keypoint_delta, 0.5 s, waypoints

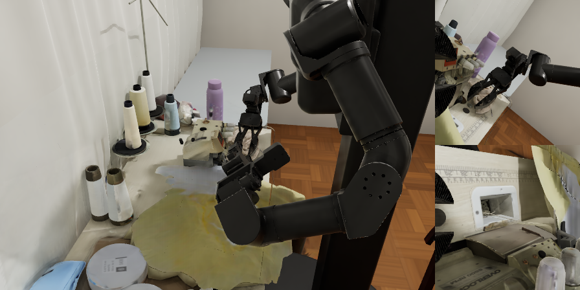R 100 757 1198, -23 66 -71, -95 1 31, 33. L 69 562 888, 10 22 97, 58 78 -24, 29. Camera 799, 0 51 86, 100 0 0

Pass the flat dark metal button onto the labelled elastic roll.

R498506498500500500500500500 L510497533529494493551502495
